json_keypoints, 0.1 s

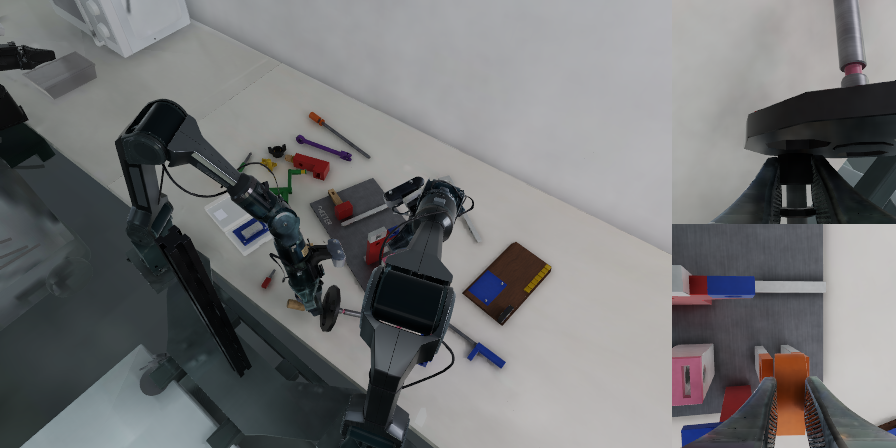R 353 -142 136, 26 18 -95, 92 -34 19, 16. L 120 -55 51, -11 -47 -88, -54 -71 45, 18. Camera -153 -356 907, 44 39 -81, 67 -75 0
{"right": {"points": [322.3, -163.8, 249.5, 336.6, -136.0, 132.2, 370.1, -148.5, 139.0]}, "left": {"points": [133.1, 0.9, 156.0, 110.2, -68.9, 59.2, 130.7, -41.9, 42.3]}}

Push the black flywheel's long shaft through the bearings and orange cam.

{"right": {"points": [321.2, -164.3, 247.7, 343.3, -139.5, 132.0, 361.7, -146.4, 135.8]}, "left": {"points": [117.1, 3.3, 156.2, 125.1, -66.8, 58.7, 134.2, -51.1, 50.2]}}
